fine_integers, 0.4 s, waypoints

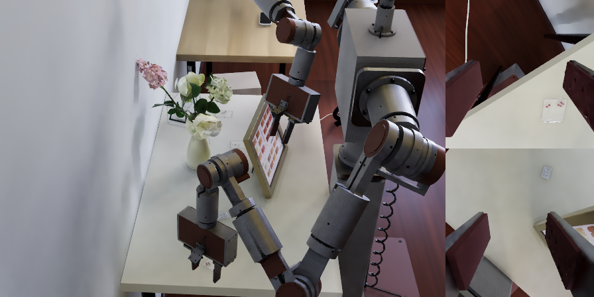R 252 59 281, 24 25 -94, 67 -74 -2, 42. L 436 432 121, 3 4 -100, 82 -57 0, 61. Camera 339 1498 1289, 4 -80 -59, -100 -5 0
25182,5931,28075,-27566,-10622,-4806,4206,43554,43156,12143,-27623,-14389,-676,6136

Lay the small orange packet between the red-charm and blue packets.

32529,-5251,26869,-29185,-6133,-3906,4058,43557,43175,12128,-27621,-14387,-678,6081
